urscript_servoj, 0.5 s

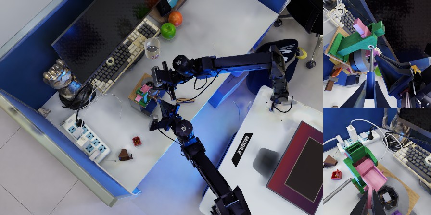R joints 29 113 97 -13 -12 -8, 501 8 216, 63 59 -51, 68 -73 -1, 5. L joints -33 92 54 26 -4 -63, 432 53 222, 86 -45 -23, -2 -49 87, 11. Camera 269 337 1332, 14 -23 -96, -86 -50 0
servoj([0.5050, 1.9756, 1.6845, -0.2282, -0.2128, -0.1451]) # right
rq_move(241) # right
servoj([-0.5743, 1.6122, 0.9412, 0.4576, -0.0739, -1.1000]) # left
rq_move(222) # left

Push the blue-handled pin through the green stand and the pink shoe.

servoj([0.5048, 1.9738, 1.6873, -0.2372, -0.2103, -0.1443]) # right
rq_move(255) # right
servoj([-0.5517, 1.6418, 0.9709, 0.4572, -0.0538, -1.0871]) # left
rq_move(255) # left
